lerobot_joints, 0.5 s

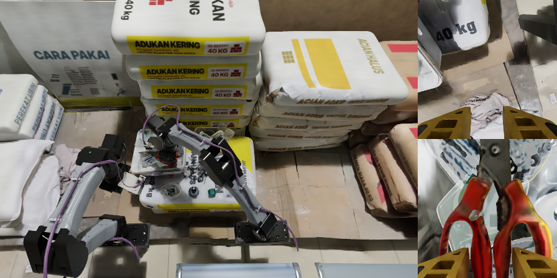R joints 47 139 116 -61 -6 -29, 324 107 93, 0 16 -99, 97 -22 -4, 31. L joints -8 65 53 -78 -1 103, 159 252 201, 0 1 -100, -94 34 0, 22. Camera -113 -43 1036, 48 -3 -88, -2 -100 2
{"right_j1.pos": 47.2, "right_j2.pos": 138.7, "right_j3.pos": 116.3, "right_j4.pos": -60.6, "right_j5.pos": -6.1, "right_j6.pos": -29.2, "right_grip.pos": 33, "left_j1.pos": -7.6, "left_j2.pos": 64.8, "left_j3.pos": 52.8, "left_j4.pos": -77.9, "left_j5.pos": -0.5, "left_j6.pos": 102.5, "left_grip.pos": 23}

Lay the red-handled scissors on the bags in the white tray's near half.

{"right_j1.pos": 47.1, "right_j2.pos": 138.4, "right_j3.pos": 115.3, "right_j4.pos": -59.7, "right_j5.pos": -6.2, "right_j6.pos": -29.2, "right_grip.pos": 49, "left_j1.pos": -7.6, "left_j2.pos": 64.8, "left_j3.pos": 52.8, "left_j4.pos": -78.0, "left_j5.pos": -0.5, "left_j6.pos": 102.5, "left_grip.pos": 23}
